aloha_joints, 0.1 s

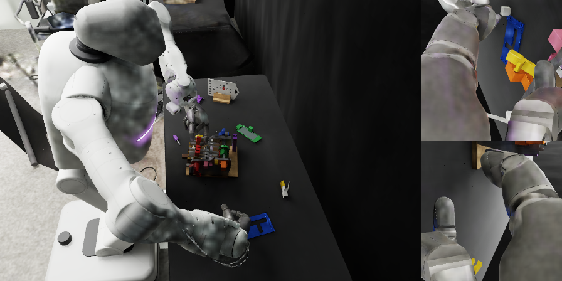R joints 101 -61 -52 75 -33 19 16, 387 -266 88, -32 83 -46, -69 13 71, 36, tips -49 -72 199, -45 -117 199, -24 -78 97, -5 -82 91, 16 -87 80. L joints 75 -51 -14 118 -23 -23 -23, 299 0 178, -26 -87 -42, 55 22 -80, 48, tips -50 67 199, -48 124 199, -25 77 99, -5 79 94, 14 83 85. Camera 259 -829 1058, 8 68 -73, 99 -12 0
[1.317, -0.883, -0.250, 2.053, -0.405, -0.400, -0.404, 0.51, -0.050, 0.067, 0.199, -0.048, 0.124, 0.199, -0.025, 0.077, 0.099, -0.005, 0.079, 0.094, 0.014, 0.083, 0.085, 1.768, -1.057, -0.900, 1.307, -0.572, 0.324, 0.277, 0.39, -0.049, -0.072, 0.199, -0.045, -0.117, 0.199, -0.024, -0.078, 0.097, -0.005, -0.082, 0.091, 0.016, -0.087, 0.080]

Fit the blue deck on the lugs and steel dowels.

[1.317, -0.883, -0.250, 2.053, -0.405, -0.400, -0.404, 0.52, -0.050, 0.067, 0.199, -0.048, 0.124, 0.199, -0.025, 0.077, 0.099, -0.005, 0.079, 0.094, 0.014, 0.083, 0.085, 1.793, -1.086, -0.909, 1.337, -0.614, 0.252, 0.253, 0.42, -0.049, -0.073, 0.198, -0.045, -0.117, 0.199, -0.024, -0.078, 0.097, -0.005, -0.082, 0.091, 0.016, -0.087, 0.080]
